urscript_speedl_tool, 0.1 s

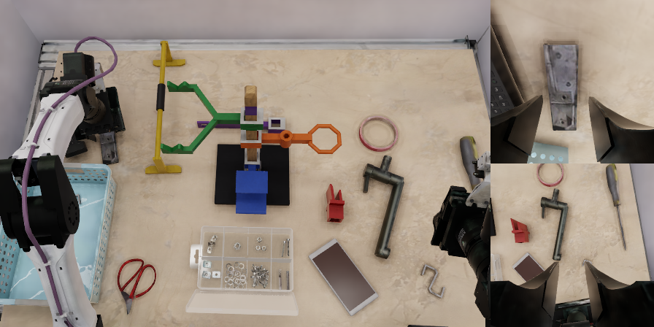R 326 725 212, 11 67 74, 99 0 -15, 35. L -348 953 501, -9 93 35, 97 1 23, 58. Camera 983, -2 92 40, 100 2 0

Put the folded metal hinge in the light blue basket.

speedl(in_tool([0.000, 0.000, 0.000, 0.00, 0.00, 0.00]), a=5) # right
rq_move(156) # right
speedl(in_tool([-0.007, -0.001, 0.012, 0.01, -0.03, 0.00]), a=5) # left
rq_move(89) # left
